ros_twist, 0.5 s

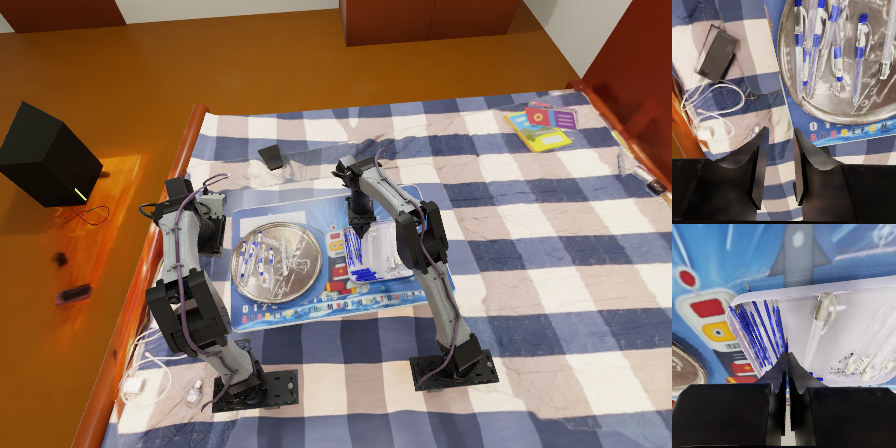R 402 -63 47, -1 0 -100, -8 -100 0, 1. L 330 336 142, 29 -7 -95, -18 -98 1, 24. Camera -142 41 981, 53 -3 -85, -9 -100 -2

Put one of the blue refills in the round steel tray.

right_twist: {linear: {x: 0.002, y: 0.000, z: 0.001}, angular: {x: 0.00, y: 0.01, z: 0.00}}
right_gripper: {position: 0.000}
left_twist: {linear: {x: 0.000, y: 0.000, z: 0.000}, angular: {x: 0.00, y: 0.00, z: 0.00}}
left_gripper: {position: 0.024}
